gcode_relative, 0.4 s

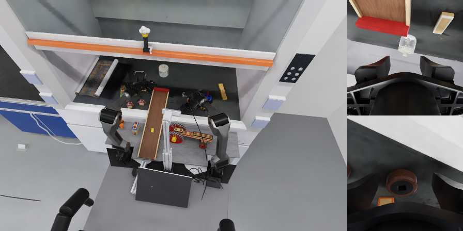R 367 -75 34, 26 19 -95, -50 86 4, 78. L 439 221 163, 81 -19 -55, 8 97 -22, 56. Camera -461 -101 1108, 57 10 -82, 17 -98 1

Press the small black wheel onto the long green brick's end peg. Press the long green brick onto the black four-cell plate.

T1 G91 G1 X0.7 Y-0.6 Z-0.8 A-0.3 B-0.1 C0.4 S78.1
T2 G91 G1 X5.8 Y43.4 Z-14.2 A3.6 B3.2 C3.3 S57.0
